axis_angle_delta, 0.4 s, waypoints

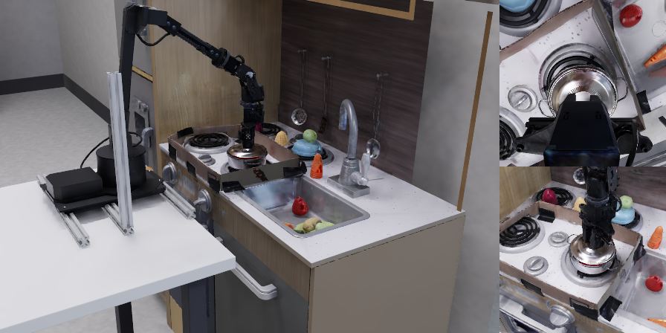R 296 -31 78, 0 0 -100, -52 -85 0, 16. Camera -386 -1137 558, 49 78 -39, 85 -53 0

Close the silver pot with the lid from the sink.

position: -0.1 0.0 -0.3; rotation: 0.07 1.00 0.04 0.2; gripper: 0.0
